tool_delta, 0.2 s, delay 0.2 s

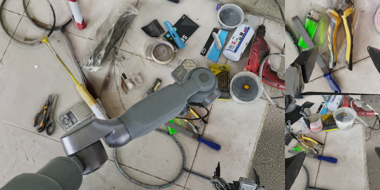R 273 1208 97, 13 58 80, 98 3 -18, 101. L 158 1376 305, 0 100 0, 74 0 67, 72. Camera 1452, 0 97 25, 100 0 0

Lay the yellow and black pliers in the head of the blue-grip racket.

L500500540499499496499
